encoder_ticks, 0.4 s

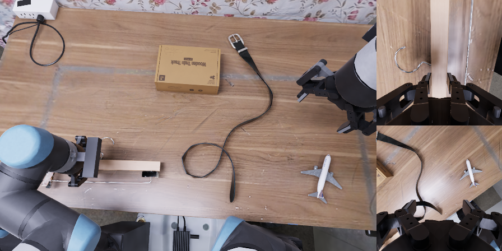R joints -205 -116 115 -88 -90 18, 329 -258 312, -1 0 -100, -68 -73 1, 85. L joints -204 -116 157 -133 -89 66, 259 286 56, 5 0 -100, -100 0 -5, 28. Camera 153 -4 748, 31 1 -95, 2 -100 0
-285,724,3358,1044,1022,2251,85,-276,730,3831,534,1038,2794,28

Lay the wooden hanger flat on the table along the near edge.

-285,724,3358,1044,1022,2251,85,-273,787,3862,444,1036,2799,0
